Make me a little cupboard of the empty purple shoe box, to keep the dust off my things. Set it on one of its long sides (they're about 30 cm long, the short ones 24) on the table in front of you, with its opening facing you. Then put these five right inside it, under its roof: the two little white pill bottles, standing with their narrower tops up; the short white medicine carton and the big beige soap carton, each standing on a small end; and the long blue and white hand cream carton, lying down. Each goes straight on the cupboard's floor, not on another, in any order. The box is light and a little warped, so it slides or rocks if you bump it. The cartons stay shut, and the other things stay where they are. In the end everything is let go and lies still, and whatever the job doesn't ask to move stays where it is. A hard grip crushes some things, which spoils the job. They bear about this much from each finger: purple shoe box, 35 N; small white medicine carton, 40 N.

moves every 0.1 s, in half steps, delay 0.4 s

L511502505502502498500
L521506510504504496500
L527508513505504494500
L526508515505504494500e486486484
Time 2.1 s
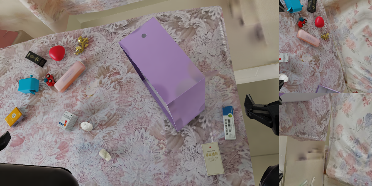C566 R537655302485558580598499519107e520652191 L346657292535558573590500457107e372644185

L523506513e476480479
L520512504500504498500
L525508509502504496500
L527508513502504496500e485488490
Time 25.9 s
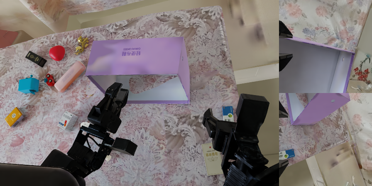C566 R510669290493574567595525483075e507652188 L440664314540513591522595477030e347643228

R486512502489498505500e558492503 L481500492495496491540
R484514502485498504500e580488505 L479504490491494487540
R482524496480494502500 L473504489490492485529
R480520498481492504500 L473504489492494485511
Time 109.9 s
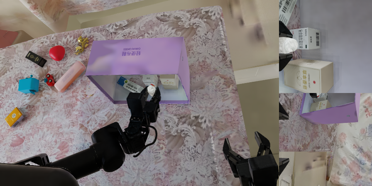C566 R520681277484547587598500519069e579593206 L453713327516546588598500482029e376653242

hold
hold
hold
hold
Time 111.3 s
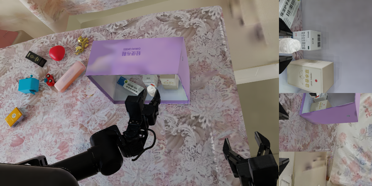C566 R520681277484547587598500519069e579593206 L452712324516545588598500483037e373653240

L497492470
L495492469
L497496473
L497496473498504504500e486500482
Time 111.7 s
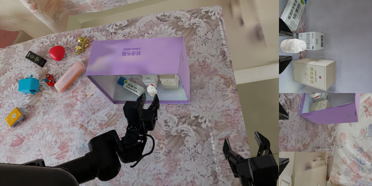C566 R520681277484547587598500519069e579593206 L451711320516545588598500483037e371652238

L493492473497506506500e480496484
L489488475497506506500
L488490479497504506500
L489494477493510511500
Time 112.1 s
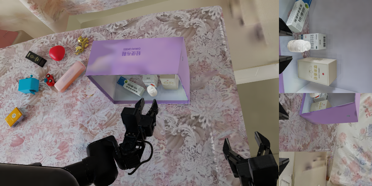C566 R520681277484547587598500519069e579593206 L450709314516546587598500482037e368652236

L485498474488516519500
L485492486492514517500
L487490488492514517500
L484494482490518521500
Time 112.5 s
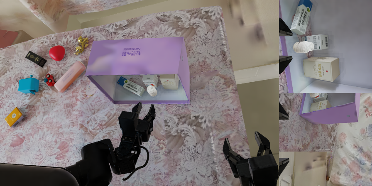C566 R520681277484547587598500519069e579593206 L448708310517549585597505477037e363650234

L487490490492514515500
L485492490492514515500
L482494484490518521500
L485492490494514515500
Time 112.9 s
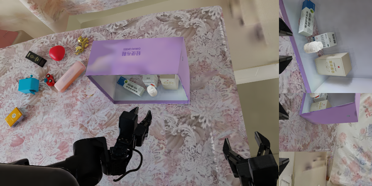C566 R520681277484547587598500519069e579593206 L445708305519559579593516466037e357647238

L489492493494514515500e491492511
L482498482488520521500e492490515
L489492493492514513500
L488492497494516513500
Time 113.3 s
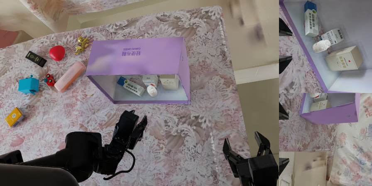C566 R520681277484547587598500519069e579593206 L441707302519567572586525454037e354644242

L484498484488522519500
L480494486488526521513
L481494488490528521513
L483496488490530521509
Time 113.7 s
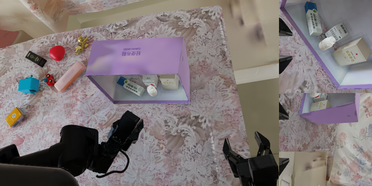C566 R520681277484547587598500519069e579593206 L438706299519574565576531443037e352642245

L485496486488530521500
L485496488488528519500
L487498488488530519500
L487500486488530519500
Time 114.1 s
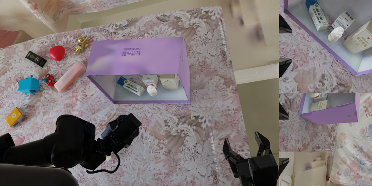C566 R520681277484547587598500519069e579593206 L434706295518583553558535427048e351638251

L487498488488530517500
L487498486488532517500
L485498488490532519500e511454560
L484498484492532519500e517452562
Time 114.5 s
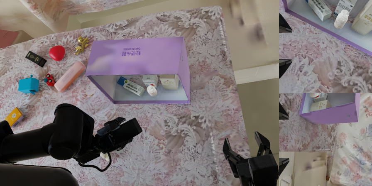C566 R520681277484547587598500519069e579593206 L430707291515590541536533413050e352634259

L479498488494532519500
L487498492497518512500
L491498491497516512500
L484500482492524515500e525460545
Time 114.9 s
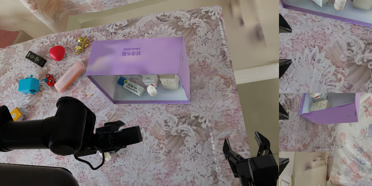C566 R520681277484547587598500519069e579593206 L427707287511595528511527404050e354628268

L489498487495520511500e525456545
L485498492498520514500
L483500486498522516500
L484500482496520514500
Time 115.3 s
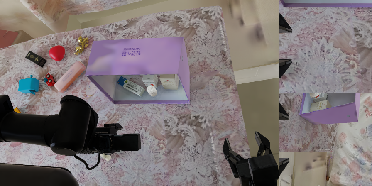C566 R520681277484547587598500519069e579593206 L424707284505597522494523403050e357622275

L486498480496520514500e533468532
L482498480498522516500e540466535
L481498488500520514500
L487500492499512510500
